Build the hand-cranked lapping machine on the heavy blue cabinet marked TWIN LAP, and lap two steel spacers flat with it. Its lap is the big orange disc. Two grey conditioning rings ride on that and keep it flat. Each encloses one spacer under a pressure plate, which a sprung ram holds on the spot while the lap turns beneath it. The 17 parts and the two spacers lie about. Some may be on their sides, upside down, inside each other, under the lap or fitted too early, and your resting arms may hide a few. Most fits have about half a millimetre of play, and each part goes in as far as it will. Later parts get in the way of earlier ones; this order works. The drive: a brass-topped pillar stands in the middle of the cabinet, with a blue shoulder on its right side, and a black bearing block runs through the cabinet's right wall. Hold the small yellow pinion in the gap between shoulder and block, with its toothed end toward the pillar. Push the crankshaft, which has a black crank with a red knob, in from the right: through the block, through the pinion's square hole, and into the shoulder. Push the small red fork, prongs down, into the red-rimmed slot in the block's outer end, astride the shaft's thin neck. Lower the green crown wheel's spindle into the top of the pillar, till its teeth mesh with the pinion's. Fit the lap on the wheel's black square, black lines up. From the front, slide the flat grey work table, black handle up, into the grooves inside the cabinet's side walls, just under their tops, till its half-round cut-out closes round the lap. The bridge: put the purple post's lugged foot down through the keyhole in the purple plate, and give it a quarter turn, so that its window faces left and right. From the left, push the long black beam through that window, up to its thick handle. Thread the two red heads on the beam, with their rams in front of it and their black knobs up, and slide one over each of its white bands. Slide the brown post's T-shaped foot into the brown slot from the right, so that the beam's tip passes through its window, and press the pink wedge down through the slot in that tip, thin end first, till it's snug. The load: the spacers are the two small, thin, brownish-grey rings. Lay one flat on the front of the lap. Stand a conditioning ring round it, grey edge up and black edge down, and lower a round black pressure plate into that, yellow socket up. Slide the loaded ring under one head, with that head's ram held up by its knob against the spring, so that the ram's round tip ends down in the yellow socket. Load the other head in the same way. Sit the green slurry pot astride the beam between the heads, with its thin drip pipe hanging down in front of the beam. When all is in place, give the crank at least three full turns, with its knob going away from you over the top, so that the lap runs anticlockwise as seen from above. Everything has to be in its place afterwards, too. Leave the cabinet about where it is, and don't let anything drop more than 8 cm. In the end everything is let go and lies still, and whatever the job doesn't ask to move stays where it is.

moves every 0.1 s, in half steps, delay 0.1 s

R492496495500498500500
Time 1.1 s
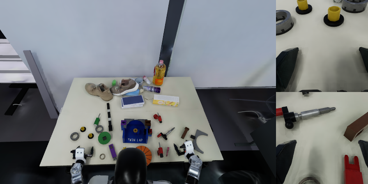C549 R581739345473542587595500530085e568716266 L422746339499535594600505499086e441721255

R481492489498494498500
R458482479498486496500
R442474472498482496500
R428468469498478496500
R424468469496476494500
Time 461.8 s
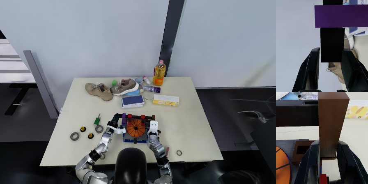C549 R534719374508528596600499492019e548722294 L475708379532500595499600500026e435713299

R486496501
R486496501
R486496501
R486496501
R488496501
R488496501
R486496501
R486496501
R488496501500494502490
R488496501500492504490
R486496501498490504490
R484496501498488506490
R486498501498490506490
R486498499500494504490
R486496499500494504490
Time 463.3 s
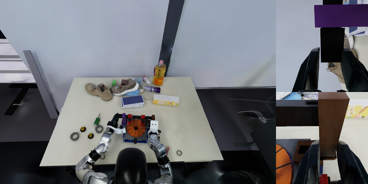C549 R534719374504529596600500495019e548721294 L475708379532500595499600500026e435713299

R488498499
R488498499
R486496499
R486498499
R486498499
R486498499
R486498499
R486498499
R486498499
R486498499
R486496499
R486498499
R486498499
R486498499
R490498501
R494498500500496502490
R498498500
R502500500
R502500500500500502520
R502500500500500502520
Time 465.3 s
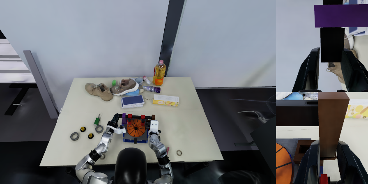C549 R533719374503529596600500497020e549721294 L475708379532500595499600500026e435713299

R502500500500502502516
R506506500
R506506500
R506506500
R508506499
R508506499
R506506500
R508506499
R506506500
R505504492
R507502483
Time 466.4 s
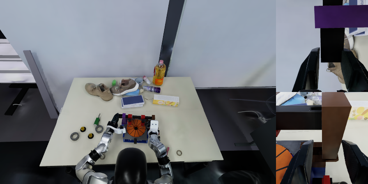C549 R533718374501527596600502498038e549721294 L475708379533500595499600500026e435713299

R505498464
R506496447
R506494445
R505494454
R512496469498500496500
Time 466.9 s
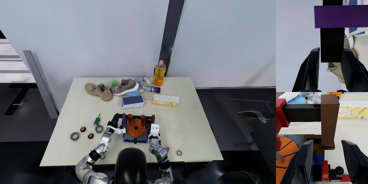C549 R533715366501527596600502498038e550723290 L475708379533501595499600500026e435713299

R519494479497498492500
R537482481501496486500
R546472477505492482500
R560458472510488475500
R564452469512486471500
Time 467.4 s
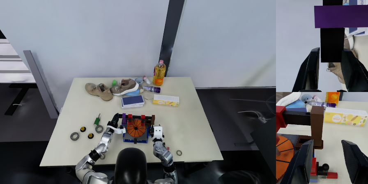C549 R538708361499522598600493503038e556721287 L475708379533501595499600500026e435713299

R564452473514484467500
R557454478516484469500
R551460486520486467500
R546464493522486466500
R538472501524486464506
